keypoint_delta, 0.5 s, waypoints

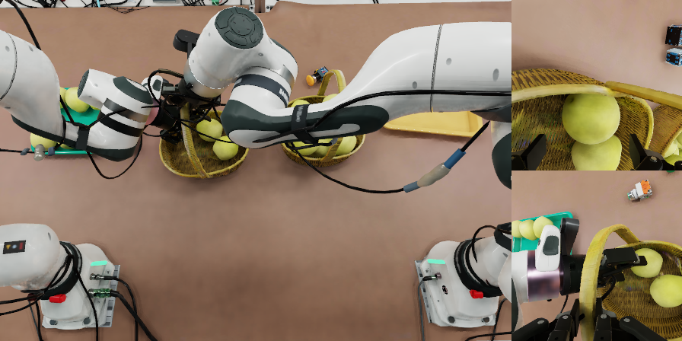R -181 660 415, -44 88 19, 90 44 6, 20. L -175 861 456, 63 78 7, 67 -58 46, 89. Camera 938, -1 94 35, 100 1 0

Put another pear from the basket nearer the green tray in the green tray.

R502505499520511499484493497 L520533515501499503495503498
